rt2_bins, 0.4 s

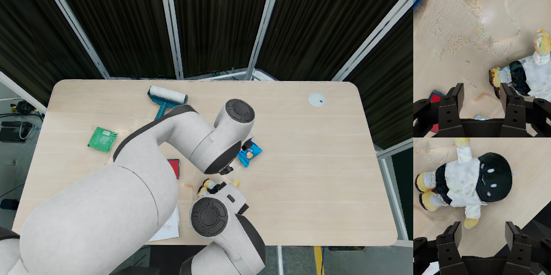R 296 -58 136, 6 -10 -99, -67 -74 3, 52. L 465 -34 138, -10 14 -98, -80 -60 0, 43. Camera 253 -22 905, 37 2 -93, 7 -100 1

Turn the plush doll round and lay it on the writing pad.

0 129 135 122 126 127 124 100 115 93 128 136 129 152 108
